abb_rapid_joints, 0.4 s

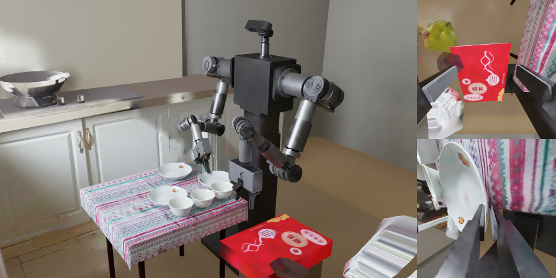R joints 103 -87 -105 -99 44 88 33, 311 -38 31, 12 67 -73, -12 -72 -68, 7. L joints -116 -87 105 -110 -13 135 -22, 451 429 118, -1 0 -100, 1 -100 0, 80. Camera 1328 1484 878, -52 -78 -34, -83 56 0
T_ROB_R: MoveAbsJ [103.3,-87.3,-105.2,-99.2,43.7,88.5,33.3], vmax, fine, tool0;
T_ROB_R: g_MoveTo 6.8;
T_ROB_L: MoveAbsJ [-116.3,-86.6,104.5,-110.1,-13.2,135.0,-21.6], vmax, fine, tool0;
T_ROB_L: g_MoveTo 80.0;

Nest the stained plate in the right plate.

T_ROB_R: MoveAbsJ [103.4,-87.4,-104.9,-99.0,44.2,88.5,33.3], vmax, fine, tool0;
T_ROB_R: g_MoveTo 0.0;
